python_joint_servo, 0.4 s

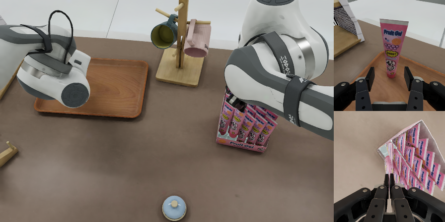R joints 65 3 -37 -111 -1 114 -17, 495 -136 192, 2 -2 -100, 75 -67 2, 5. L joints -10 16 0 -122 112 147 -137, 688 456 82, 73 47 -49, 55 -84 0, 57. Camera 2 2 851, 57 7 -82, 12 -99 -1
right.servo_j([1.143, 0.049, -0.638, -1.942, -0.023, 1.995, -0.296])
right.gripper.move(0.005)
left.servo_j([-0.171, 0.277, 0.008, -2.131, 1.961, 2.558, -2.395])
left.gripper.move(0.057)

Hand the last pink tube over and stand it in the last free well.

right.servo_j([1.143, 0.059, -0.638, -1.979, -0.018, 2.041, -0.296])
right.gripper.move(0.000)
left.servo_j([-0.145, 0.403, 0.017, -1.999, 1.983, 2.587, -2.390])
left.gripper.move(0.058)
